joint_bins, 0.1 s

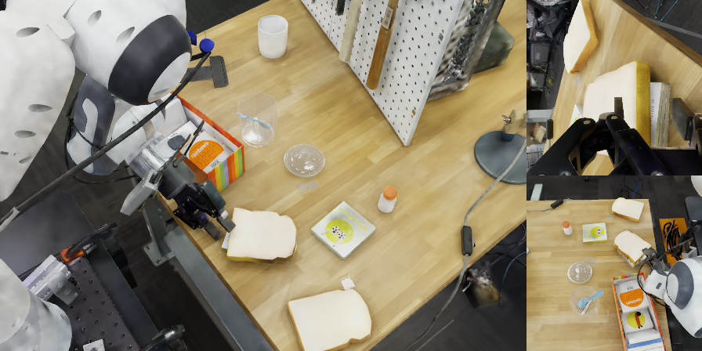R joints -5 46 33 -134 -86 98 73, 391 15 35, 22 -84 -50, -35 41 -84, 49. Camera 147 -454 944, 35 47 -81, 81 -59 0

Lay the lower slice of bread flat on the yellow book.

128 128 128 128 128 128 129 139
